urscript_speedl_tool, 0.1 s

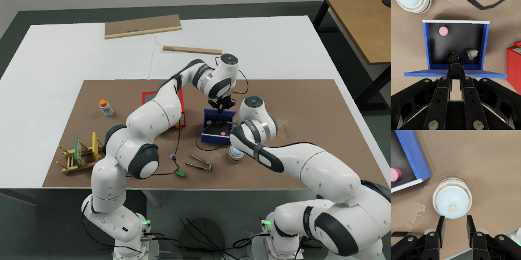R 225 981 502, 4 100 -1, 90 -4 -44, 33. L 123 898 654, 0 100 3, -99 0 11, 13. Camera 1130, -1 86 51, 100 1 0

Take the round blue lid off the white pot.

speedl(in_tool([-0.001, -0.003, 0.002, 0.03, 0.00, -0.01]), a=5) # right
rq_move(157) # right
speedl(in_tool([0.000, 0.000, 0.000, 0.00, 0.00, 0.00]), a=5) # left
rq_move(254) # left
